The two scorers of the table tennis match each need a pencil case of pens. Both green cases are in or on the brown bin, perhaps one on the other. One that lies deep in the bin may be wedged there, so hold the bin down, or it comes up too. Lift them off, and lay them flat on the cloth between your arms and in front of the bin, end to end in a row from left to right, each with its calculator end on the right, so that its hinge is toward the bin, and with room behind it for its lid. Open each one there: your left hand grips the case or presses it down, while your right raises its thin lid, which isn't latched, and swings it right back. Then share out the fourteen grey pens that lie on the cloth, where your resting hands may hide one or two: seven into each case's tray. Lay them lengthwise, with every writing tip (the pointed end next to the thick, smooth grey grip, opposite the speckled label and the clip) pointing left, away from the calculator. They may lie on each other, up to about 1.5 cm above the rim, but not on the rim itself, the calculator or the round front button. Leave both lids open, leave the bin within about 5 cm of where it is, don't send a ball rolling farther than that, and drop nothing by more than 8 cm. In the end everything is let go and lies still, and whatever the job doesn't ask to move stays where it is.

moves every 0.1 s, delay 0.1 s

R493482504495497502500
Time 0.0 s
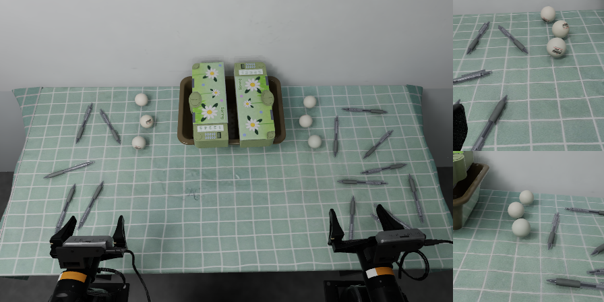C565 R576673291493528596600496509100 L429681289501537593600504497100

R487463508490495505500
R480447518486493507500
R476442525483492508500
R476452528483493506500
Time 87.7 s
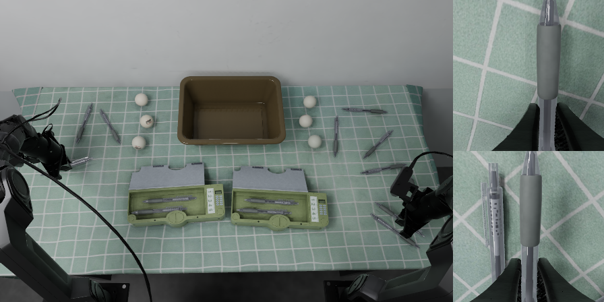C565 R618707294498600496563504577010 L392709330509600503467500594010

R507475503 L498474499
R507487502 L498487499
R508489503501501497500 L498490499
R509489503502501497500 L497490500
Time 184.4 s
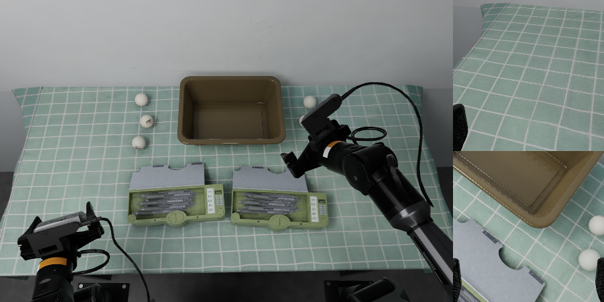C565 R546657324475581554580486558089 L413673289472545585596507528099

R542495486507516504507
R541497484508516503506
R541499483508516503500
R539501481508517503500
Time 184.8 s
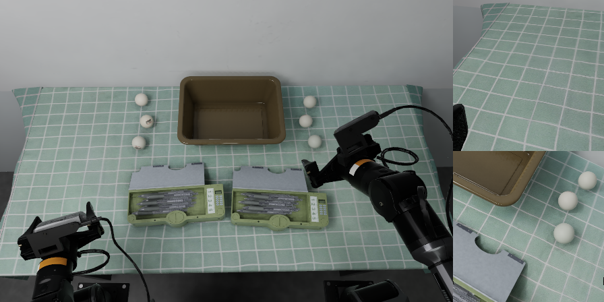C565 R559657318482576563590487542099 L413673289472545585596507528099

R539502480509517503500
R537504478509518503500
R536505477509518503500
R535508476509518503500
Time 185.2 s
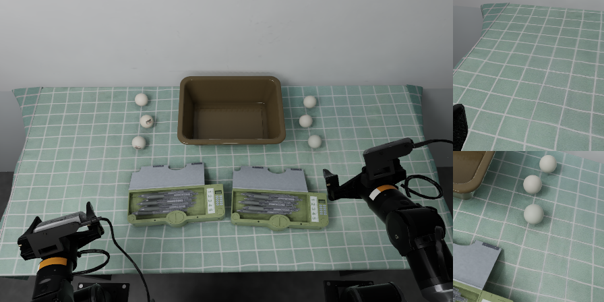C565 R572659310491570571597489523099 L413673289472545585596507528099

R534509476510518502500
R530511477510517501500
R527511478510516502500
R524510481509514501500
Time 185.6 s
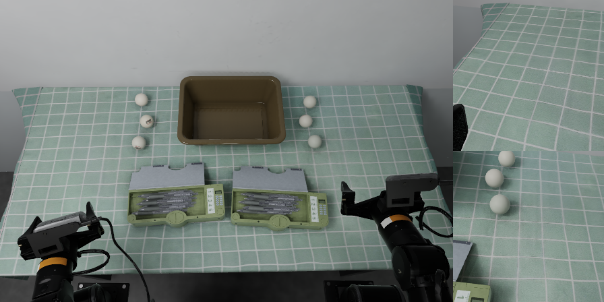C565 R582663301504562579600491502099 L413673289472545585596507528099

R521510484507512500500
R516508487506510500500
R513506489506509500500
R510505492505507500500
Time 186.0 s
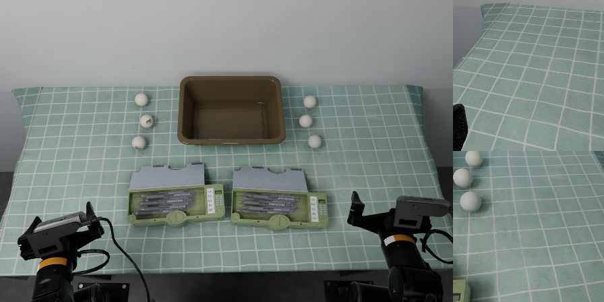C565 R589667295514556581599492488099 L413673289472545585596507528099

R509504493505507501500
R509503494504506500500
R508502495504505499500
R506500497503503498500
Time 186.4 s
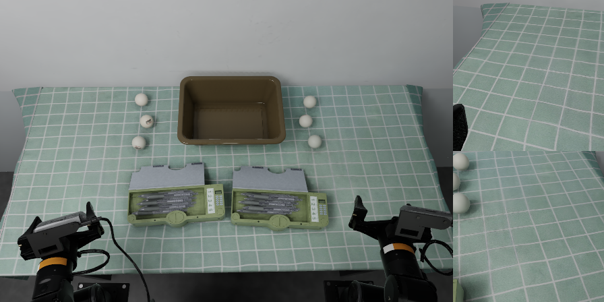C565 R591670293518553582598496481099 L413673289472545585596507528099

R506500497503503498500
R507500496503504499500
R507502496503505499500
R507502496503505499500
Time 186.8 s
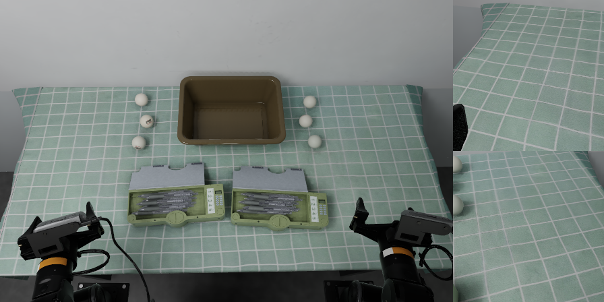C565 R592671291521552583597496478099 L413673289472545585596507528099

R506500497502503498500
R504498499
R502497500
R502497500
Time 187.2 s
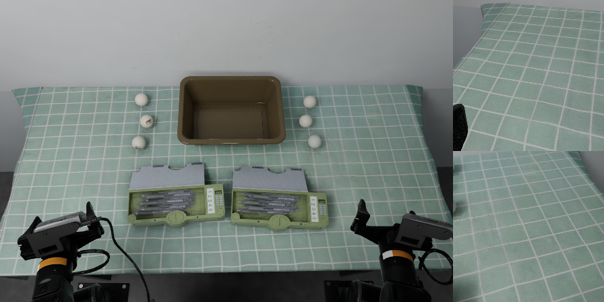C565 R593672291523551583597496475099 L413673289472545585596507528099

R502497500
R502498500
R501498500
hold
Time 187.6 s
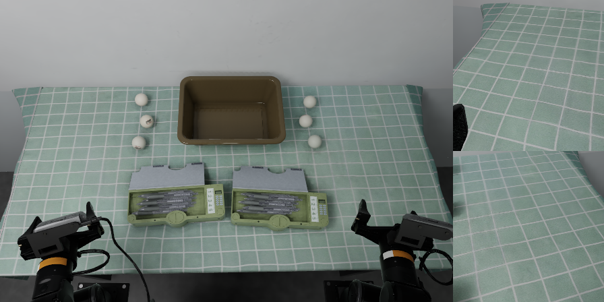C565 R594671290524550583597495475099 L413673289472545585596507528099

hold
hold
hold
hold
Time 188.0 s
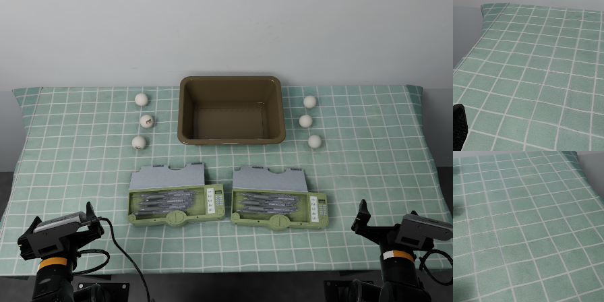C565 R594671290525550583597495475099 L413673289472545585596507528099

hold
hold
hold
hold
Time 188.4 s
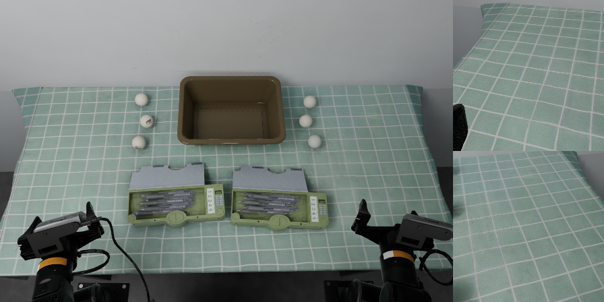C565 R594671290525549583597495475099 L413673289472545585596507528099

hold
hold
hold
hold
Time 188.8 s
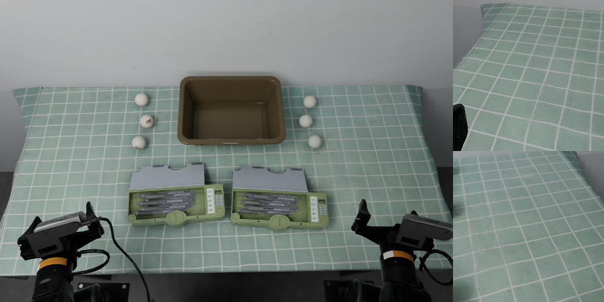C565 R594671290525549583597495475099 L413673289472545585596507528099

hold
hold
hold
hold
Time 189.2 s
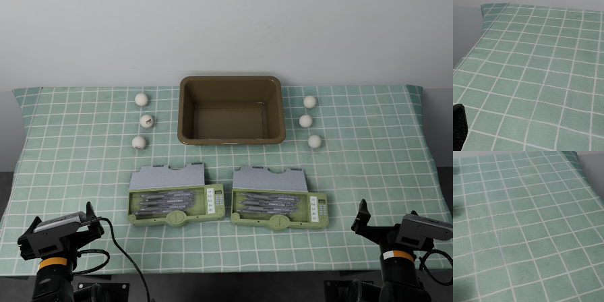C565 R594671290525549583597495475099 L413673289472545585596507528099

done
